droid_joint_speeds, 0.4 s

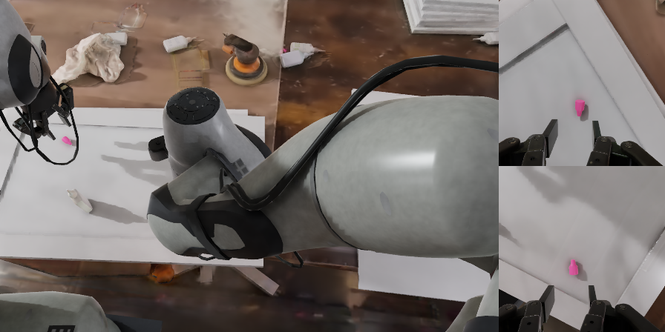R joints 68 6 -14 -140 7 147 15, 287 113 113, -1 3 -100, 55 -84 -3, 42. L joints 10 7 11 -142 0 150 -41, 449 468 100, 1 4 -100, 88 -48 -1, 42. Camera 2 11 865, 47 1 -88, 11 -99 4

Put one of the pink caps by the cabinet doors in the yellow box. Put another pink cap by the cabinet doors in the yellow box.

[0.01, 0.06, 0.01, 0.02, 0.00, 0.04, -0.01, 0.52, -0.01, 0.00, 0.01, 0.00, 0.00, -0.01, 0.01, 0.52]
